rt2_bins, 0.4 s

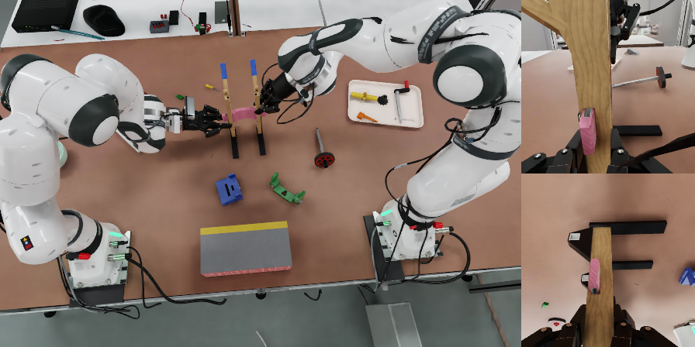R 408 -53 165, -3 66 -75, -100 -4 0, 31. L 404 64 97, 5 -96 -26, -100 -4 -3, 31. Camera -264 -18 1050, 42 -2 -91, -8 -100 -1

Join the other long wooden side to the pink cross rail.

0 128 128 128 129 128 128 255 128 128 128 128 127 128 255
